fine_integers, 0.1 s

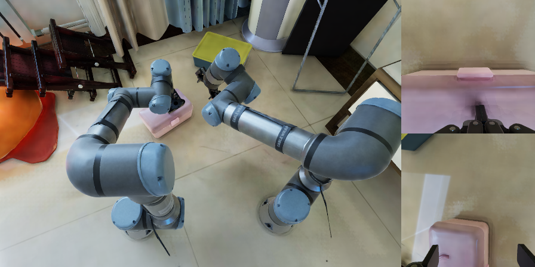R 515 -4 241, 32 24 -92, -74 -54 -40, 88. L 479 172 132, 5 4 -100, -59 81 0, 1. Camera -150 27 1075, 47 -1 -88, -3 -100 -1
51533,-379,24074,-24614,12481,-2610,8760,47933,17234,13153,-9602,29304,371,105

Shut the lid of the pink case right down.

51535,-382,24077,-24597,12479,-2607,8760,47018,16575,18650,-9576,29217,324,4105
